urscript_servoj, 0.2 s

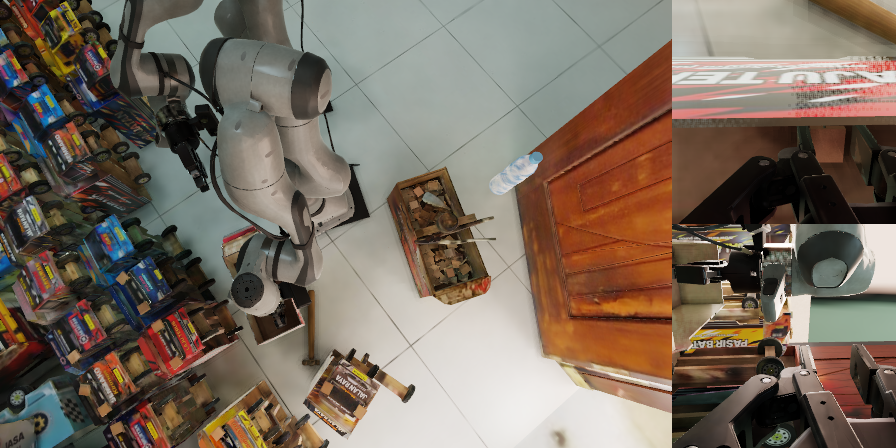R joints 27 -21 -10 -169 97 95 -58, 233 144 318, -15 99 5, 1 -5 100, 29. L joints 71 -23 -16 -174 -6 156 55, 163 474 105, -2 10 -99, -12 99 10, 30. Camera 13 528 1229, -7 -20 -98, -95 30 1
servoj([0.4668, -0.3718, -0.1701, -2.9524, 1.6963, 1.6638, -1.0081]) # right
rq_move(172) # right
servoj([1.2330, -0.3960, -0.2852, -3.0363, -0.0986, 2.7210, 0.9512]) # left
rq_move(167) # left

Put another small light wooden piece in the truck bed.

rq_move(171) # right
servoj([1.2043, -0.5144, -0.2617, -3.0283, -0.1172, 2.5933, 0.9665]) # left
